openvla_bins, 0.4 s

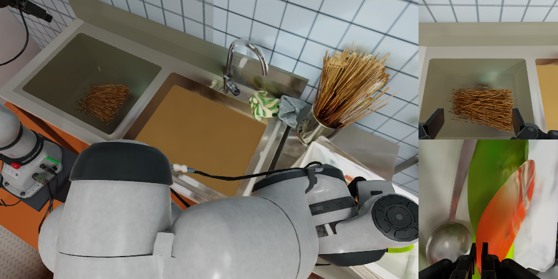R 423 230 686, 40 32 86, 68 -73 -4, 11. L -533 -392 817, 24 2 97, 88 42 -23, 90. Camera 1208, 0 -45 -90

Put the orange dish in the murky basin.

134 98 81 128 127 129 0 128 128 128 128 128 128 255
